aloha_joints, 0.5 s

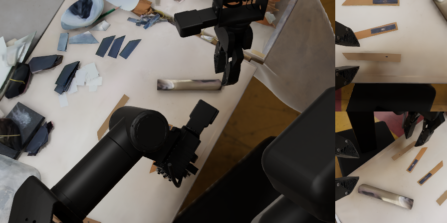R joints -73 -45 77 -111 -73 82 28, 315 -99 135, -31 31 -90, 86 -31 -41, 36. L joints -64 37 -92 -117 119 78 61, 228 104 43, 1 -1 -100, -94 -34 0, 38. Camera 147 192 1205, 16 -13 -98, -62 -79 0
[-1.110, 0.652, -1.599, -2.040, 2.085, 1.365, 1.063, 0.35, -1.277, -0.786, 1.345, -1.944, -1.271, 1.439, 0.486, 0.33]

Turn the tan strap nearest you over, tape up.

[-1.160, 0.652, -1.655, -2.054, 2.072, 1.323, 1.027, 0.34, -1.389, -0.747, 1.500, -1.906, -1.243, 1.368, 0.576, 0.33]
